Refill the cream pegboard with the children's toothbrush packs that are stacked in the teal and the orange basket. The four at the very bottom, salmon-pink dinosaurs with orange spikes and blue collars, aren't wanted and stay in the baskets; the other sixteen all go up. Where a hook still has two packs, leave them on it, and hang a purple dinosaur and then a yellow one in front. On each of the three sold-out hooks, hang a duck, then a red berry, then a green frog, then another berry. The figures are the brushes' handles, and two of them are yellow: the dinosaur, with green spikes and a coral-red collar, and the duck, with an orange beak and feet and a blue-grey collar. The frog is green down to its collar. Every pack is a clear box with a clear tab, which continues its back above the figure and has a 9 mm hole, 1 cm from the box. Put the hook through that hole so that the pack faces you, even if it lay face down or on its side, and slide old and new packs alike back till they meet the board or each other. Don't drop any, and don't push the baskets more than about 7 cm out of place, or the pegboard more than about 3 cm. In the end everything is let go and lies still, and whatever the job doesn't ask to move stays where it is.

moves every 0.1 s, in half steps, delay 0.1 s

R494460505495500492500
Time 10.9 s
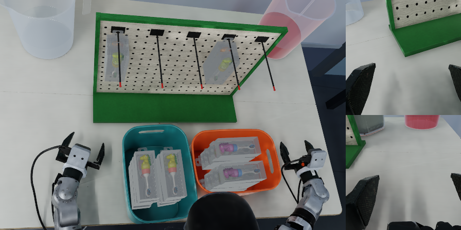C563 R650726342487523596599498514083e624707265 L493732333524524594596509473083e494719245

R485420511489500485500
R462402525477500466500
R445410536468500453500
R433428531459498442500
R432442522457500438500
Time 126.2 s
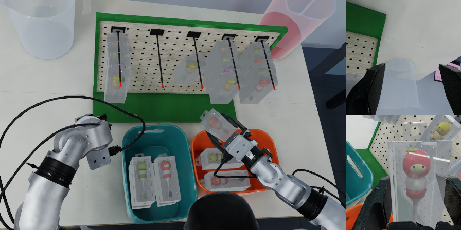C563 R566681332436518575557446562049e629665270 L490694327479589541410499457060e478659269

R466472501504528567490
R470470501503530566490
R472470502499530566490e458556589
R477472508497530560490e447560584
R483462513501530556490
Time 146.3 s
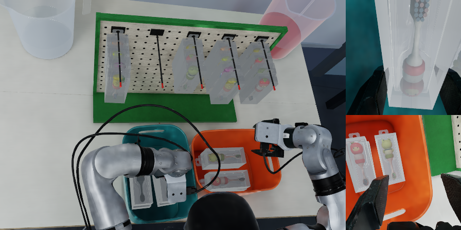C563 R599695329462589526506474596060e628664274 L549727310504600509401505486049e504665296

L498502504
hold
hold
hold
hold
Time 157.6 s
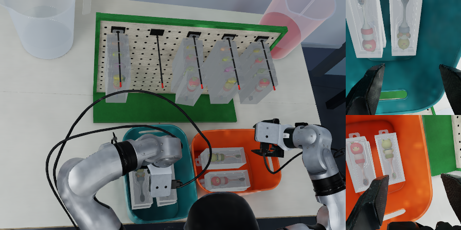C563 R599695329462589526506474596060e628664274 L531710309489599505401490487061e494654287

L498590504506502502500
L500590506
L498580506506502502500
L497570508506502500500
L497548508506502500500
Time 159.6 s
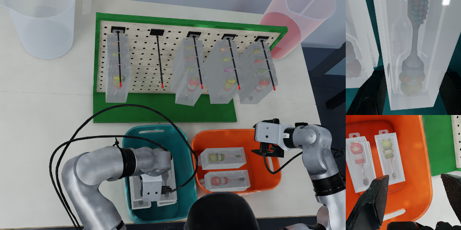C563 R599695329462589526506474596060e628664274 L530725311487599511402488486050e495661291

L510370495502506496490
L512372503511508493490
L518384520533518489490
L523394534553524486490
L524410544569530490490e484470456
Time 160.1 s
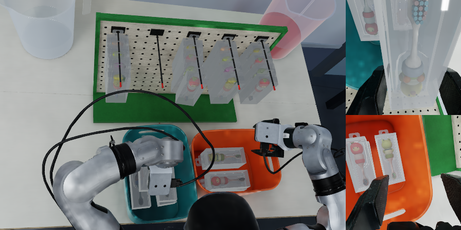C563 R599695329462589526506474596060e628664274 L531698312491597523401493492050e493650283

L524420548575532494490e483478460
L520438546574528498490
L516448546576524500490
L518450544578520500490
L517452542580518499490
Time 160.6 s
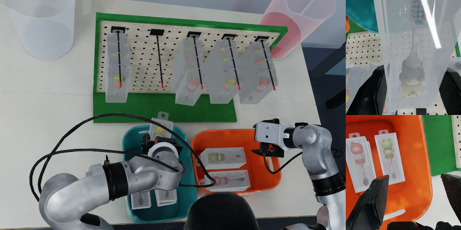C563 R599695329462589526506474596060e628664274 L535684322504571570401495510050e488647276

L511458535575512496490
L503462530569508494490
L498464524563504491490
L494466520559500489490
L491468515555500487490
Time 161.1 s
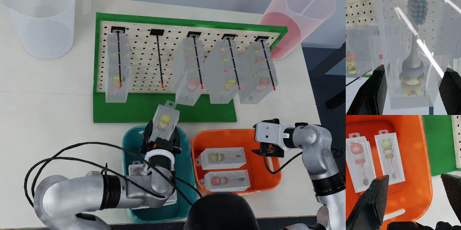C563 R599695329462589526506474596060e628664274 L536678328511529595401491514050e485653278

L487468513553500484490e486556521
L485468515547496484490e489554517
L487466517546494484490
L492466527535490489490
L493478538521486494490
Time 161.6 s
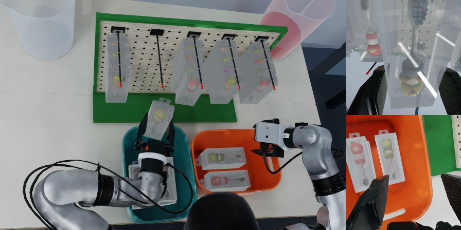C563 R599695329462589526506474596060e628664274 L533676331510500600401497510050e484664282

L496486528510490499490
L495490516504494498490
L496490504
L498492502
L498492502
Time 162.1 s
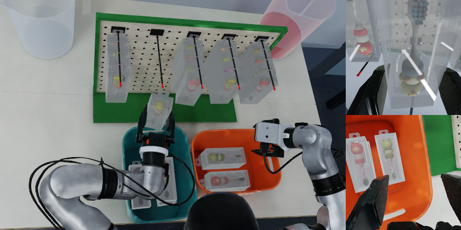C563 R599695329462589526506474596060e628664274 L532674336504492600400499504050e486665285

L500492502
L500494502
L500496500
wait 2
L500502504
L497506510
L497506518
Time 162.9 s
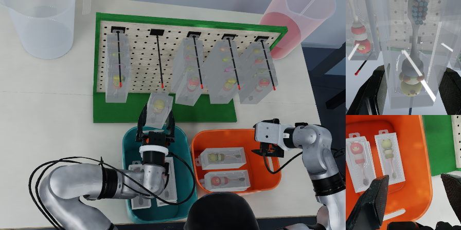C563 R599695329462589526506474596060e628664274 L532673336504491600400500504050e486665285

L496506522
L498506524
L496510526
L495510532
L495508538
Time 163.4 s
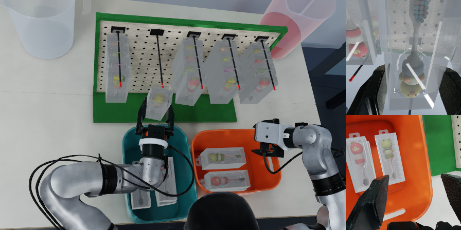C563 R599695329462589526506474596060e628664274 L532673341504490599400500504050e486666286

L491508559498490502490
L486508577500482502490
L480508591498476502490
L481500589502478500490
L481500589500478500490
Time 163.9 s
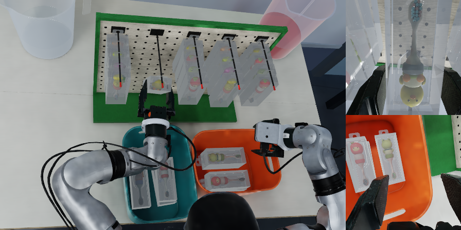C563 R599695329462589526506474596060e628664274 L531675355497491600400498497050e492668291

L481498589500478500490
L483500589500478500490
L483498589500478500490
L487498565500486500490
L493502542
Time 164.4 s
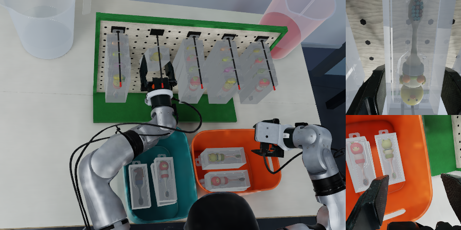C563 R599695329462589526506474596060e628664274 L529675373482490598402500482050e503671297

L490502519
L491502509
L492502503
L494502503
L492502503
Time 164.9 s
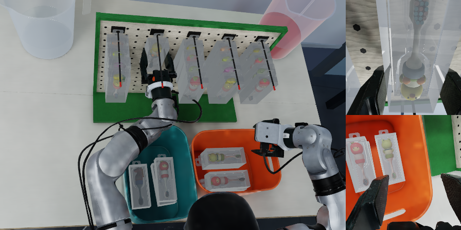C563 R599695329462589526506474596060e628664274 L529675376481490598402499481049e506672298

L494502503
L494502501
L494502501
L496502500
L496502500
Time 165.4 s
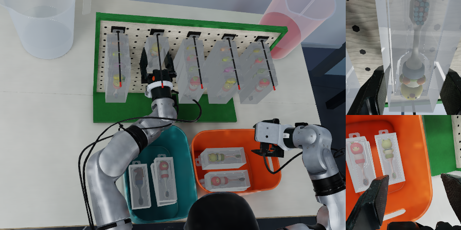C563 R599695329462589526506474596060e628664274 L529675377481491598402499481049e506672298

L496502500
L496502500
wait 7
L500498500502500500520
L500498500502500500520
L502496500502502500517
L512496499
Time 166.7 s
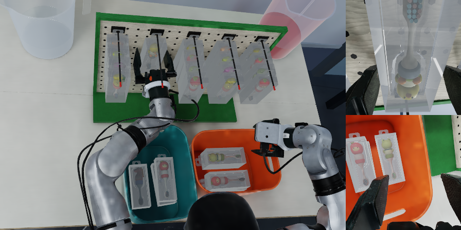C563 R599695329462589526506474596060e628664274 L527676377479491597402498478066e506672298

L512498499
L510498499
L508498501
L513500467496502500500
L515504435490500497500
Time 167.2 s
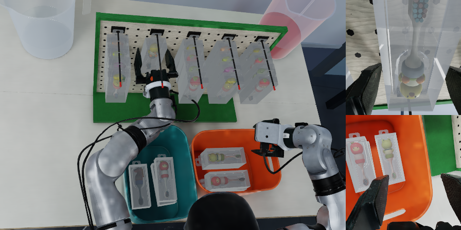C563 R599695329462589526506474596060e628664274 L528676376480491598402498480067e505671298

L518514403472502502500
L523526388455506506500
L520542377437512515500
L521550369428518522500
L522558375420524519500
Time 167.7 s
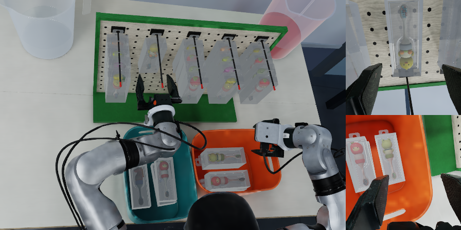C563 R599695329462589526506474596060e628664274 L530678356482515597402489484067e496662292

L526562382417528513500
L531564396414524499493
L538562403412520491493
L544560411413508481495
L543556417416498477500
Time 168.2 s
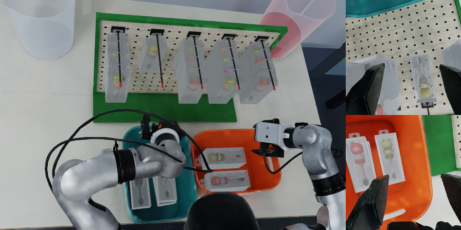C563 R599695329462589526506474596060e628664274 L536688333496566575402483509061e493653286

L549554420418488473500
L549548422420480473500
L550548424422470475500
L550548426422462477500
L532532451447472486500e525502514
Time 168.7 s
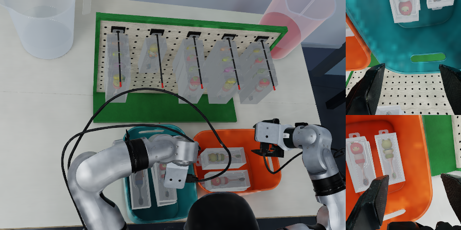C563 R599695329462589526506474596060e628664274 L546699317505596528400505502061e499653290

L512516475472484494500e512496503
L501504492488494497500
L500504494492496497500
L502502494494498498500
L500504494
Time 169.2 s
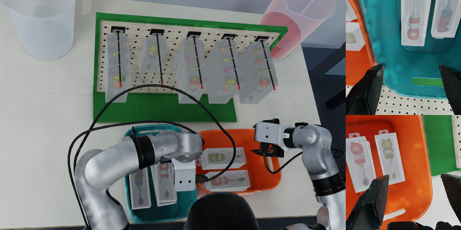C563 R599695329462589526506474596060e628664274 L549702313507599513401508491061e501654291

L500502494
L500502496
hold
hold
hold
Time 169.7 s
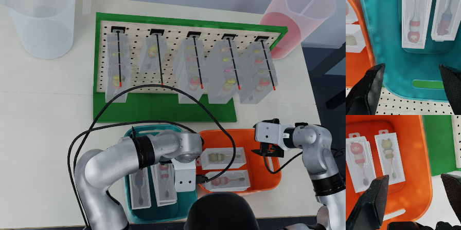C563 R599695329462589526506474596060e628664274 L549702313507599511401508490061e501654291

hold
L498534502
L498566504
L498590506
L500592506
L500592506
L500590506506502502500
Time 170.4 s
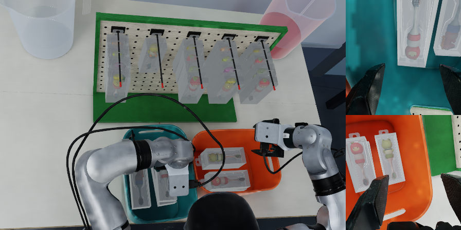C563 R599695329462589526506474596060e628664274 L549718312508599508401509489061e501661294

L500580506506502502500
L500570506506502500500
L499550508
L499534508
L501516508506502500460
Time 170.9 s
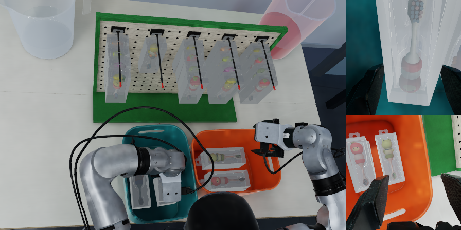C563 R599695329462589526506474596060e628664274 L548734312508599508401509489061e503669297

L500506506504502502460
L500500506504502502460
L500500504502500502460
L500500504502500500460
L500500504
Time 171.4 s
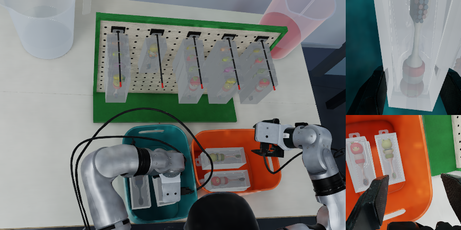C563 R599695329462589526506474596060e628664274 L549735312508599509401508490049e503670297

L500500504
L500500504
hold
hold
hold
hold
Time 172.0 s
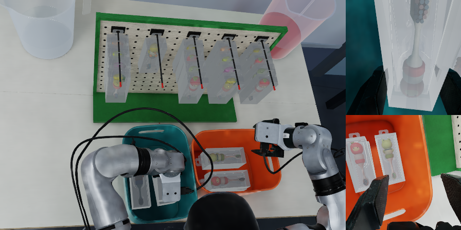C563 R599695329462589526506474596060e628664274 L549735312508599510401509490049e503669297

L500454500
L500406500
L504370494
L511366483494506498490
L507370489500506496490
L506370497508506495490
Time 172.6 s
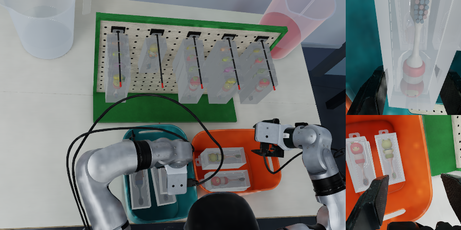C563 R599695329462589526506474596060e628664274 L547714314506599513401507489049e501659293

L499382512533514493490
L498392524555520493490
L491410533571524496490
L495424536574526498490
L493438536576522502490
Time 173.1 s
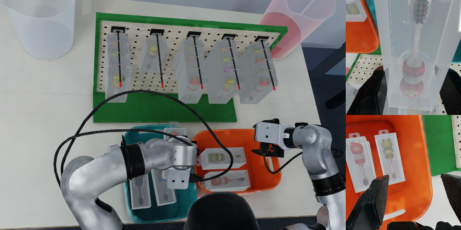C563 R599695329462589526506474596060e628664274 L546690319512589544401512503049e495650285

L491444535578518504490
L489452533580514507490
L487456531580510507490
L484466527572506506490
L482468521568502504490
